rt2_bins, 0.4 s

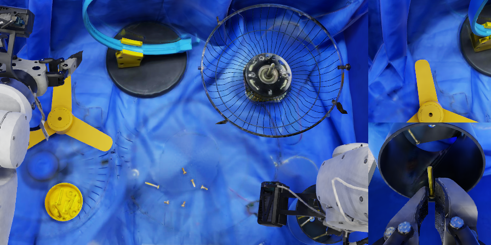R 268 -248 145, -2 -10 -99, 99 -17 0, 5. L 553 237 207, 79 -12 -61, -16 -99 -1, 120. Camera 186 4 1022, 27 -1 -96, -3 -100 0

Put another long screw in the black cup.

0 127 127 110 128 128 128 255 128 128 128 128 128 128 0
